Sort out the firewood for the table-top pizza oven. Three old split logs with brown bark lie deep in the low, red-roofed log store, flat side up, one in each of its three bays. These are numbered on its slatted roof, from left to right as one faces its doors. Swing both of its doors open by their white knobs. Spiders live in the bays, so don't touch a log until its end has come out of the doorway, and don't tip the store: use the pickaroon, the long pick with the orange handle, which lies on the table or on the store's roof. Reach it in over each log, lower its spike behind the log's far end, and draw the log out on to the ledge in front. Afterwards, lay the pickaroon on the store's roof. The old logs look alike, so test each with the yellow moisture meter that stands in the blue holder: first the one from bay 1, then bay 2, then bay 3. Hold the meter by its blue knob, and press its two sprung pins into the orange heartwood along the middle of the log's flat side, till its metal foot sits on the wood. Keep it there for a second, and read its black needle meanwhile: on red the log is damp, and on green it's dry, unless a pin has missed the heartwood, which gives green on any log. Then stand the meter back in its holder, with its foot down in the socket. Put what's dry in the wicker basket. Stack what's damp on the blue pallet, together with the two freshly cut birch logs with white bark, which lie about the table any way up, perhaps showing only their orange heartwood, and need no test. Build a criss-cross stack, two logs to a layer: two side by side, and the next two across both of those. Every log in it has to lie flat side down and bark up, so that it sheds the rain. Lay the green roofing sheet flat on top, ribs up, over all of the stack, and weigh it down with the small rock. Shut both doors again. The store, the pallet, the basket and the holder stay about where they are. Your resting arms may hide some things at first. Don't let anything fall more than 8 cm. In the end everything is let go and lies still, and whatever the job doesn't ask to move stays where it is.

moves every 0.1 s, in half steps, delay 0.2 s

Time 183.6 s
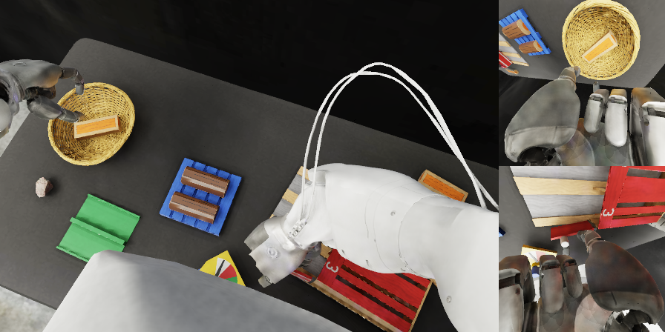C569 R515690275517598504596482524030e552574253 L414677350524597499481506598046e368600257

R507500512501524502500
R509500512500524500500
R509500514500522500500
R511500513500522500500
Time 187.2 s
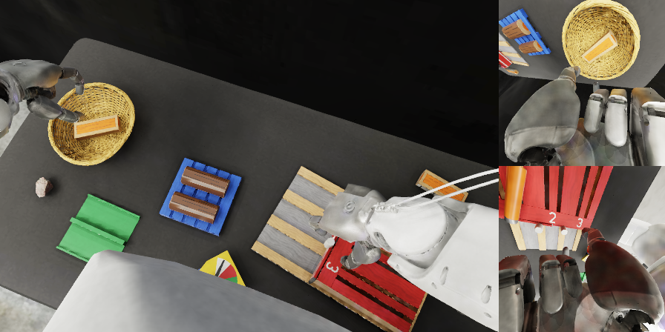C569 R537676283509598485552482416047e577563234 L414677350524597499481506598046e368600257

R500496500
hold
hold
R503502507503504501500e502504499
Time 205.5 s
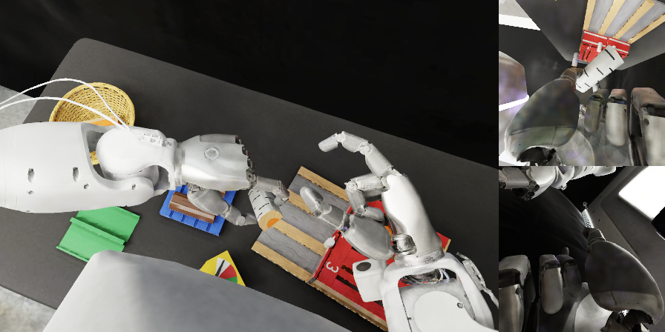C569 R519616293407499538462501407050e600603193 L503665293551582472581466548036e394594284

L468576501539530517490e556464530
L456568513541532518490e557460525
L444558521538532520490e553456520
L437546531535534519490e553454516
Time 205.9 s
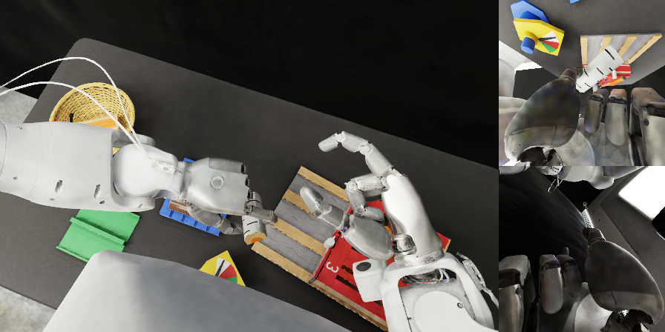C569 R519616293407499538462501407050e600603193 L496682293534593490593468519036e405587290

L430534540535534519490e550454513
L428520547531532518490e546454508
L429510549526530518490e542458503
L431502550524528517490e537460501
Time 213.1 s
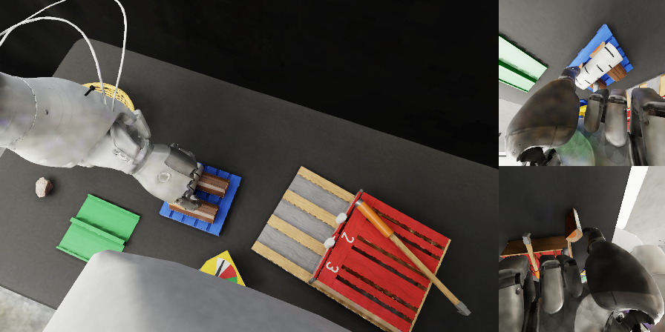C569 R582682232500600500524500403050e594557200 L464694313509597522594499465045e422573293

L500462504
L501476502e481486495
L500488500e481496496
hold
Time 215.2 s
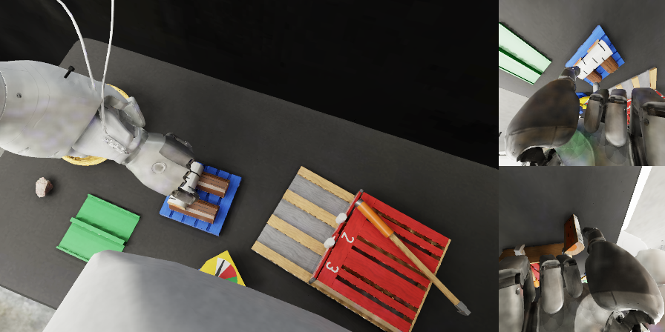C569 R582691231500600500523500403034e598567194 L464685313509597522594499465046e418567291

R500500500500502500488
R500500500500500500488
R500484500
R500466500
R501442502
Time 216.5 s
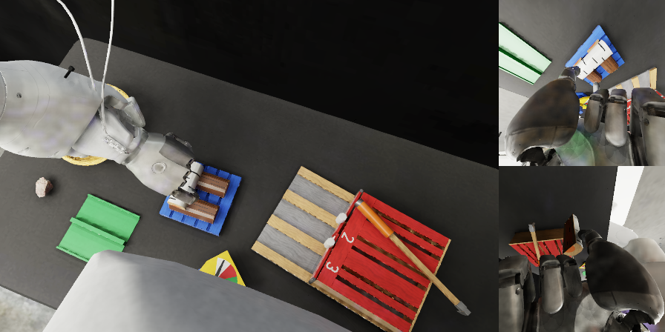C569 R582669231500600500523500403033e586544201 L464685313509597522594499465046e418567291

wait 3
R496500506e501500502
R487504522501504504490e503506507
R476506543505510509490e509516512
R462508562508514514490e513524517
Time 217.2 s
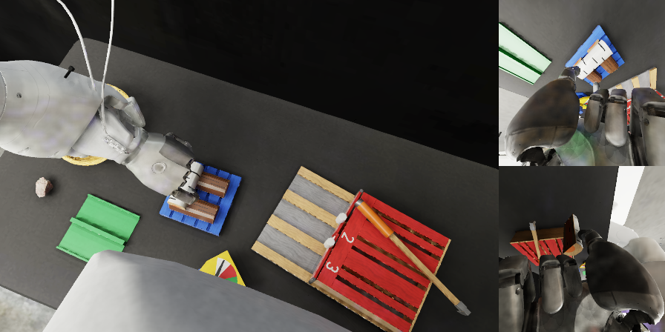C569 R581669234498600501521501402033e586545201 L464685313509597522594499465046e418567291

R450508577510516520490e516530520
R439506587511520524490e517538521
R433500594511524528490e517540521
R428496598510526532490e519544521
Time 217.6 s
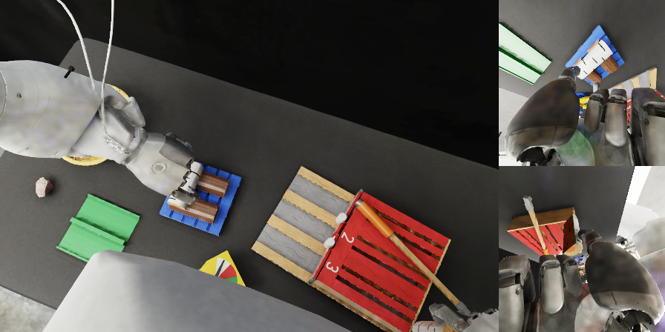C569 R570670251485598509508511401033e589551205 L464685313509597522594499465046e418567291

R425490595509528535490e518548519
R428482592506530538490e516548515
R434478585504530539490e515548511
R440472579504530539490e512546510
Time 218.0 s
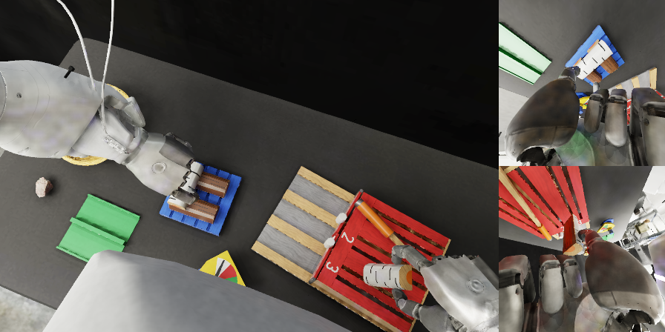C569 R554667272463590522482516403033e593561209 L464685313509597522594499465046e418567291

R449470573502530538490e511544506
R458468563499528537490e510540505
R470472550498524533490e507532502
R479476540499520526490e506528500
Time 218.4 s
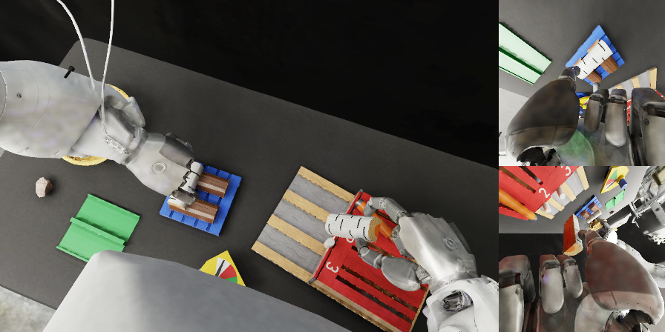C569 R543660289445576534457509410033e595569211 L464685313509597522594499465046e418567291

R485482527499514520490e504520500
R493490515498508511490e502512499
R498496505e502504499
hold
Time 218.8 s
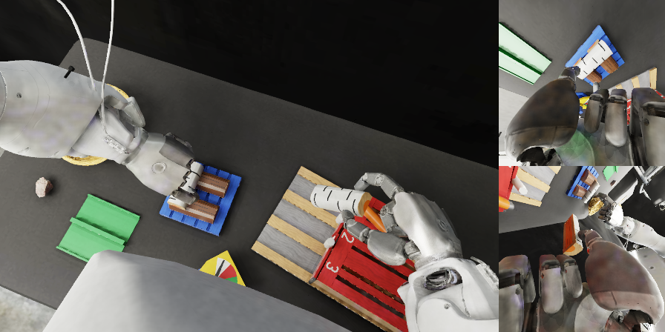C569 R539656295438567540447501415033e596574211 L464685313509597522594499465046e418567291

hold
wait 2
L504500500499498498500e500502500
L518496502498492494500e500502500
L536490504496486491500e503500501
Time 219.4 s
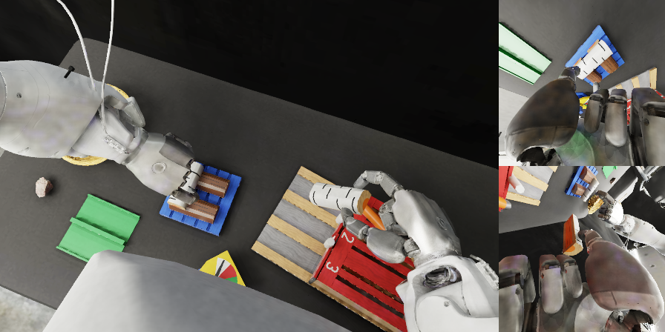C569 R539656295438567540447500415033e596574211 L464685313509597522594499466046e418567291

L551484504498480488500e504500500
L562480506497476486500e504500500
L572474509494470483500e507500502
L578470507488466481500e507500502
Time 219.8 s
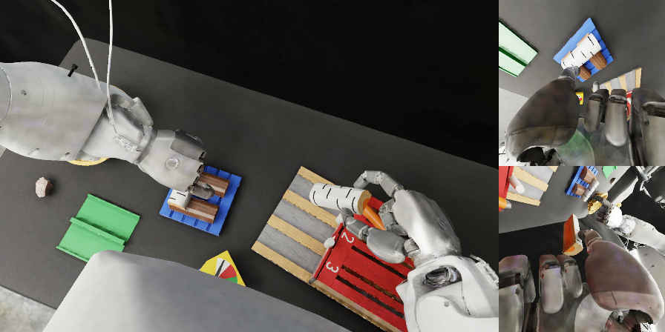C569 R540656295438567540447500415033e596574211 L474682315514597522597490480046e419567291

L580466508487462482500e507502502
L580464508487460482500e509500501
L579462506482458481500e509500501
L576462503478458483500e509502501
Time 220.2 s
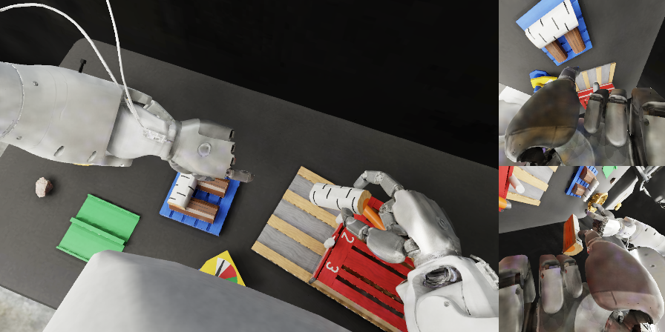C569 R540656295438567540447500415033e596574211 L490676316522596518597477506046e420567292

L572462498476458483500e509500501
L566464494473458487500e511500500
L560468490470460488500e509500501
L554470486469464491500e509502501
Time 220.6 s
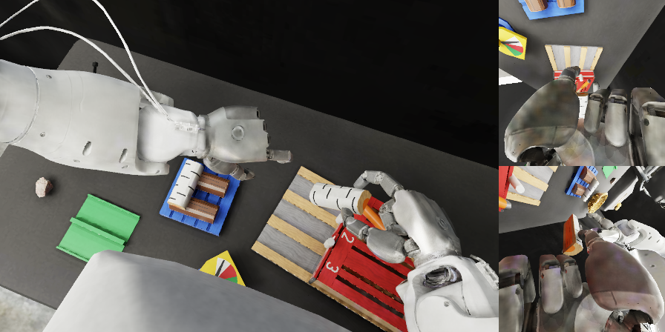C569 R540656295438567540447500415033e596574211 L508666316530595508584469546046e422567292

L548474480467468493500e509500501
L544476475467470493500e509500501
L539478472468474495500e507500502
L534480470471478496500e506500500
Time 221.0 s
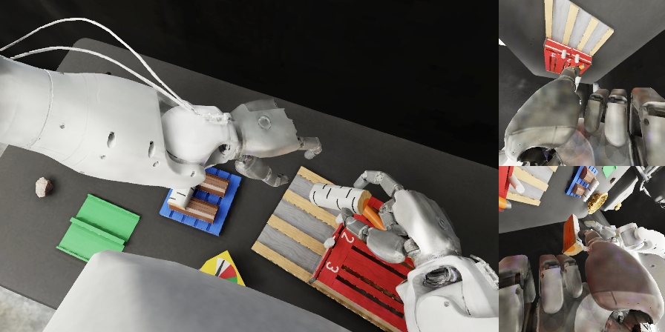C569 R540656295438567540447500415033e596574211 L518661313535593495569478569046e424567292

L527484470473480497500e506500500
L522488472477484500500e506500500
L517490476481490501500e504500500
L513492482485492499500e503502501
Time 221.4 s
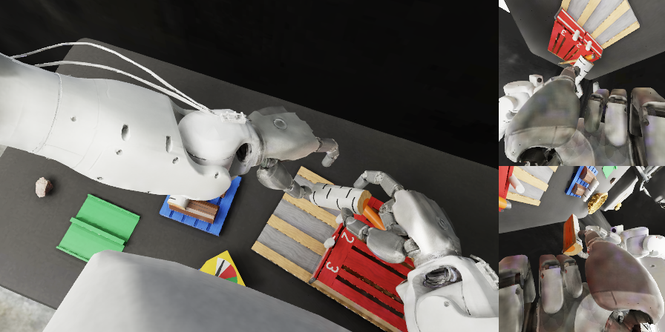C569 R540656295438567540447500415033e596574211 L524656307540590481555493583046e425567292

L508496488491496499500e503502501
L503500497e502500499
hold
hold
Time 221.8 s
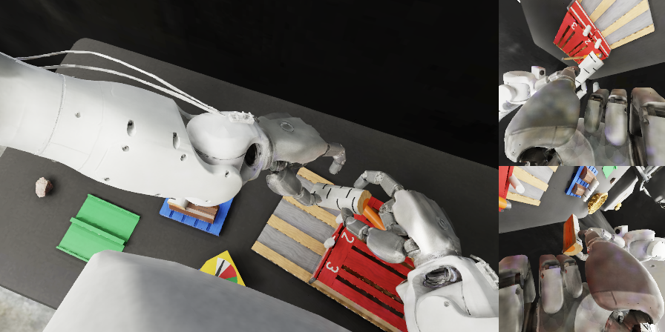C569 R540656295438567540447500415033e596574211 L527655303541588475552500586046e426567292

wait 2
L502508499499500503508
L506512498498500501508
L507514495498500501505
L504508499
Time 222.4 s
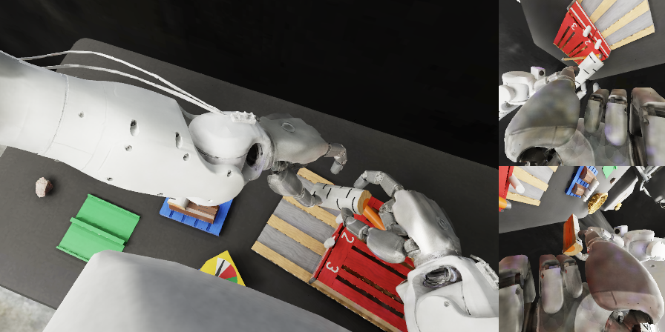C569 R540656295438567540447500415033e596574211 L527656303540588474552502586052e427568292

L504506499
L504508499
L506510498
L504508499
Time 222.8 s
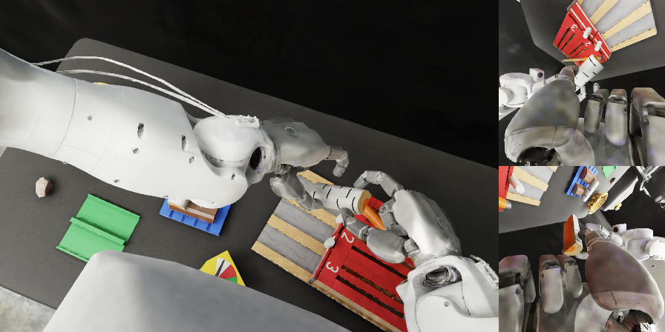C569 R540656295438567540447500415033e596574211 L528658303540588473552502586053e428569293

L502506499
L502506499
L504506499
L504506499
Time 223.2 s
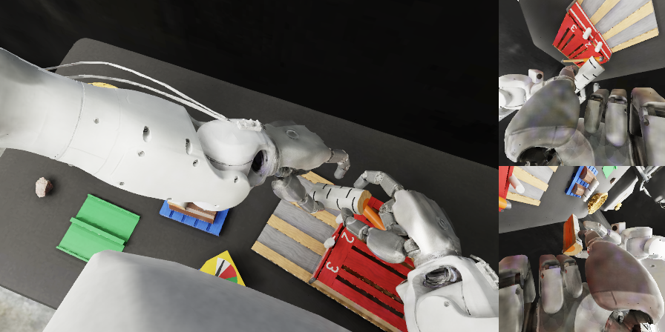C569 R540656295438567540447500415033e596574211 L529660302540588473552502585053e429570293

L504506499
L504508500
L503506501
L502506499
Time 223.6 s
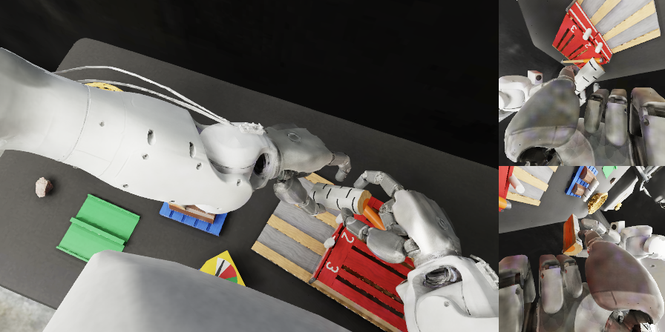C569 R540656295438567540447500415033e596574211 L529661302540588473552502586053e430571293

L504506499
L504506499
L502506499
L502506499
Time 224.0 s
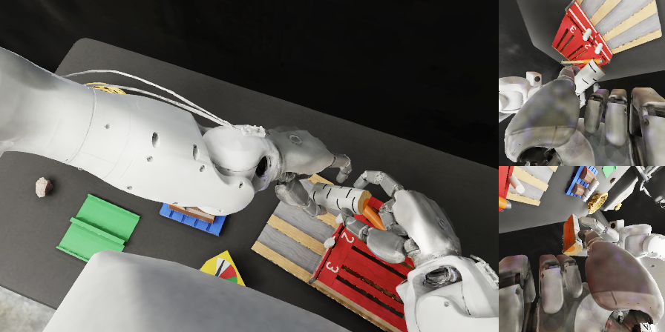C569 R540656295438567540447500415033e596574211 L530662301540588473552502585053e431572293

hold
hold
L501500502500500500463
L501500502500500500463
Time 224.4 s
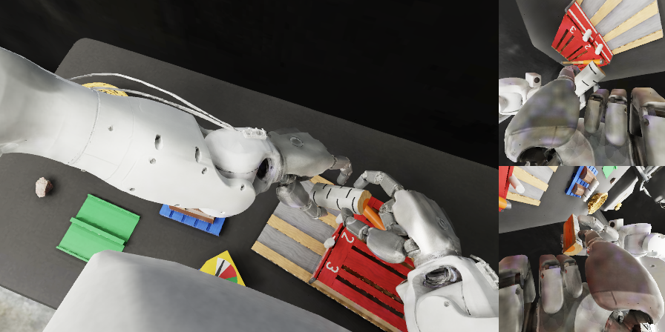C569 R540656295438567540447500415033e596574211 L530663301540588473552502585053e432572293

L500500500500500500486
L500500500500500500486
L500500500500500500486
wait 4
R500500500500500500523
R500500500500500500523
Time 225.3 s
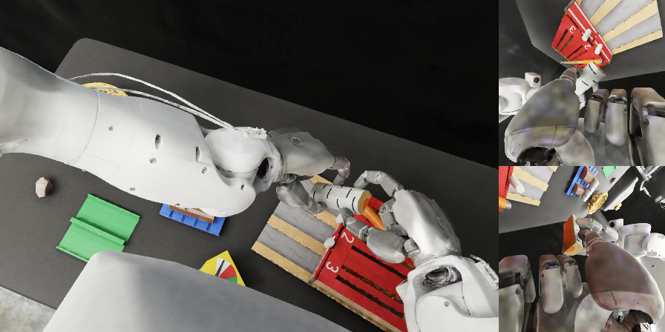C569 R540656295438567540447500415033e596574211 L530663301540588473552502586036e432572293

R500500500500500500514
hold
hold
hold
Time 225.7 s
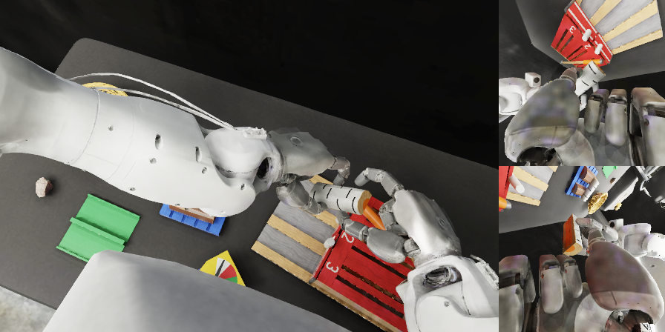C569 R540656295438567540447500415050e597574210 L530663301540588473552502586036e432572293

hold
R512488491
R522476485
R523472487
R521476488e512502453
R512486493e509508469
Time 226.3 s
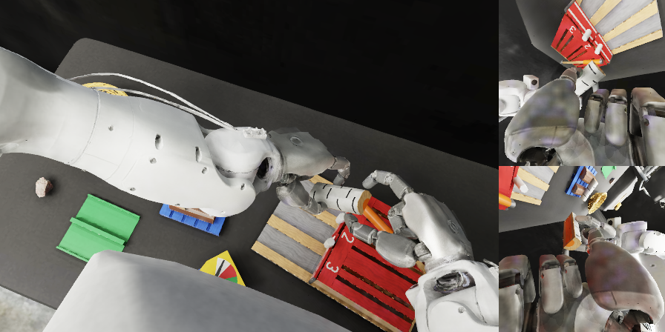C569 R543652293438567540446500416050e598573205 L530663301540588473552502586036e432572293

R504496500
hold
hold
hold
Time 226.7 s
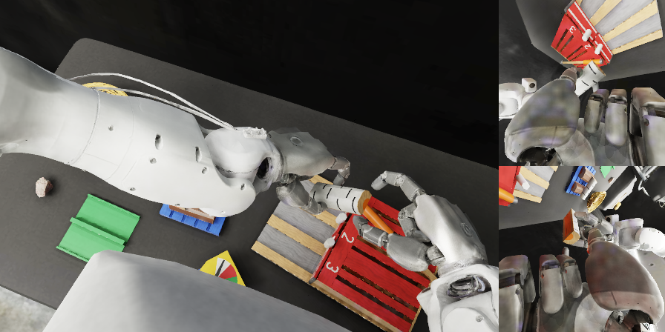C569 R544651292438567540447500415050e599573201 L530663301540588473552502586036e432572293

L499500503e500500500
L497502508506504500490e498500501
L493504515515510499490e498502501
L489506521520516497490e498502501
L484510525525522497490e496502501
L480512527530526499490e496502500
